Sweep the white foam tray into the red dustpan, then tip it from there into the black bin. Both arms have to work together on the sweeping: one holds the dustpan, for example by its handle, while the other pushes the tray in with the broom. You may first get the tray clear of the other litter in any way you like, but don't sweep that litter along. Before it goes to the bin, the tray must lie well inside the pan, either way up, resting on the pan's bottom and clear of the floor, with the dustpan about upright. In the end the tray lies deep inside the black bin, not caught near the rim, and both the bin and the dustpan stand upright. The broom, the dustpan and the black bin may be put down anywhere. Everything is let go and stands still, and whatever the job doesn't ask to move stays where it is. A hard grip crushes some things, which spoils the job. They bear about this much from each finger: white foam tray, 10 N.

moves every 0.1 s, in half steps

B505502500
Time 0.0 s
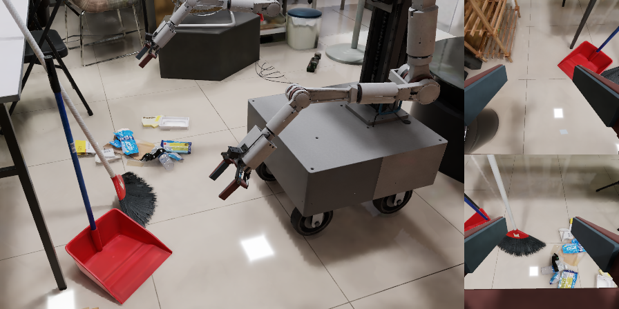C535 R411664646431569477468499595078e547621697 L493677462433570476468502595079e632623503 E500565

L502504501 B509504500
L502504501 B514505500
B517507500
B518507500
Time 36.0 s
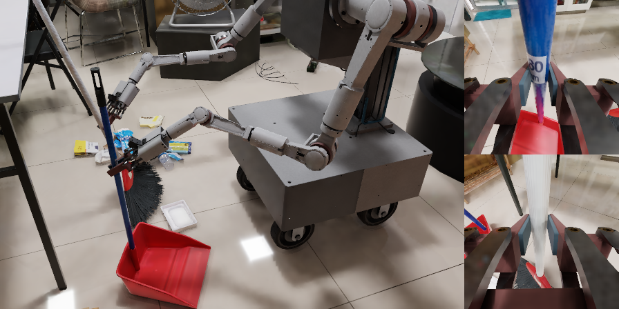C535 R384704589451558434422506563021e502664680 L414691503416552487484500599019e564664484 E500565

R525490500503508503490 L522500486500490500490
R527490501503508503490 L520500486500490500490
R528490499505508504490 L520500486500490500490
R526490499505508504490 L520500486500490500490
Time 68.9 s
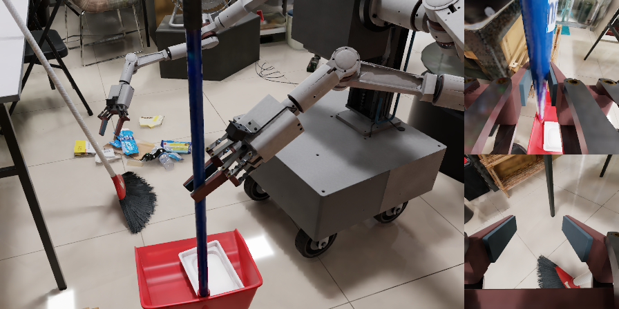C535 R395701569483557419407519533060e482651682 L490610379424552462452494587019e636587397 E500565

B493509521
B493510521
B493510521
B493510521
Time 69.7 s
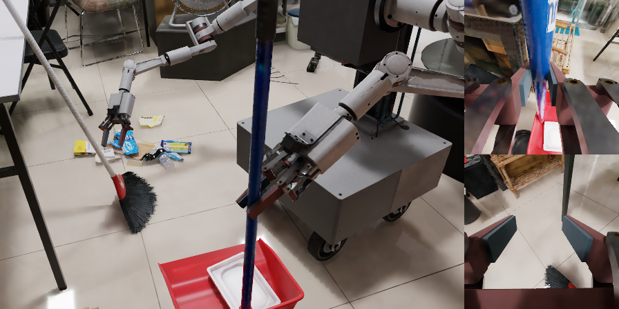C535 R402701551490557418405519525060e480651670 L511610369427552456445494583019e656587398 E500565

B493509521
B493509521
B494509521
B494510521
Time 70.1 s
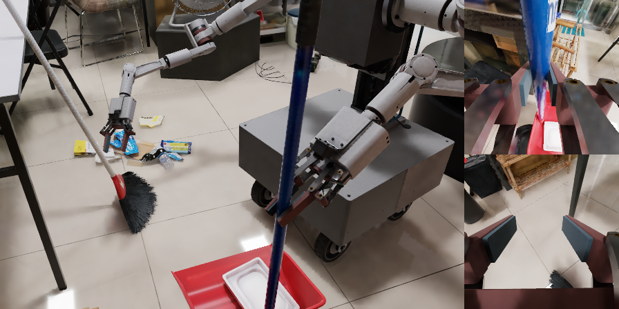C535 R406701543493557418404519522060e480651664 L522610365429552453442494581019e666587400 E500565

B494510521
B493510521
B493509521
B493509521
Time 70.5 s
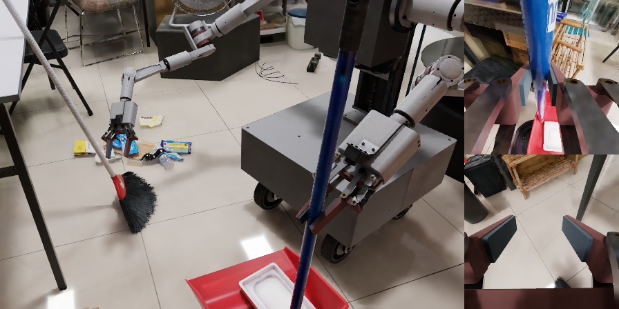C535 R410701534496557418404519518060e479651658 L534610361431552450439494579019e675587401 E500565

B493509521
B493509521
B493510521
B493509521
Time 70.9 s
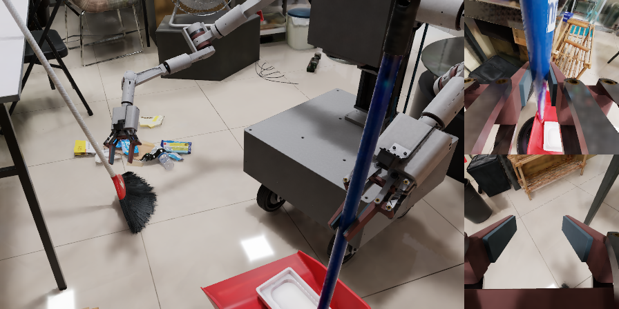C535 R415701526499557418403519514060e479651653 L545610357433552448436494576019e685587403 E500565

B494510521
B494509521
B494509521
B493509521
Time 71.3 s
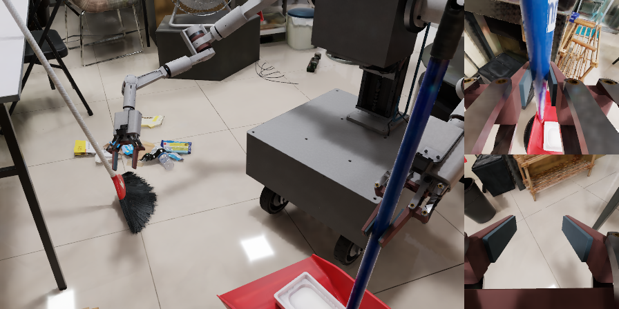C535 R419701518502557418402519511060e479651647 L555610355435552445433494574019e693587405 E500565

B495507516
B497505510
B498503506
hold
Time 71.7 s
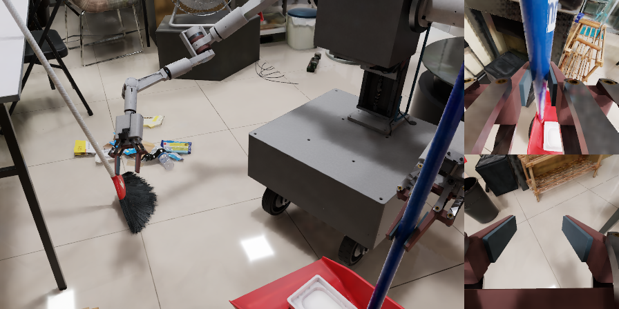C535 R423701512504557418402519508060e479651643 L563610353436552444431494572019e700587407 E500565

hold
hold
hold
L500500500496500499490
L501502499493500496490
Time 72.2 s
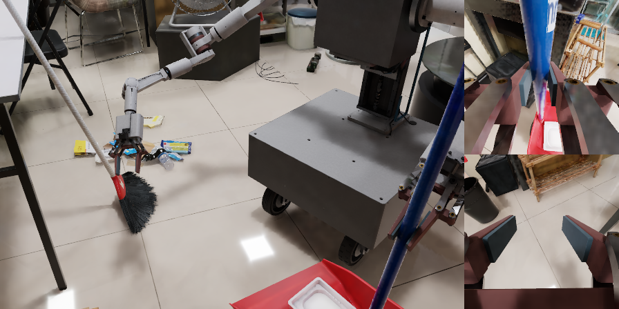C535 R423701512504557418402519508060e479651643 L564610352437552442431496572019e700587407 E500565

L504504496484500490490
L504500493476500488490
L504502493473500485490
L505502491471500484490
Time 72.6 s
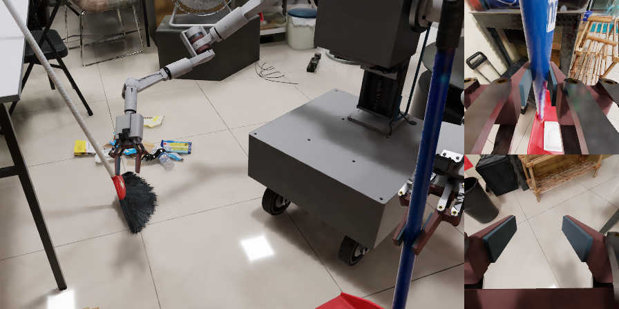C535 R423701512504557418402519508060e479651643 L565610350442547433431515571019e698589407 E500565

L500502503470502482490
L495502511469500484490e472548501
L488504521476500488490e468554502
L485508527486502492490
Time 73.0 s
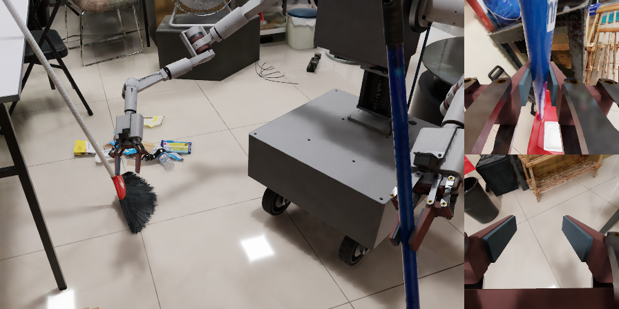C535 R423701512504557418402519508060e479651643 L565610352447539425433534566019e694596407 E500565

L484502526489502492490
L485500524487500490490e468538502
L486498523487502493490e469544506
L486502526490502496490
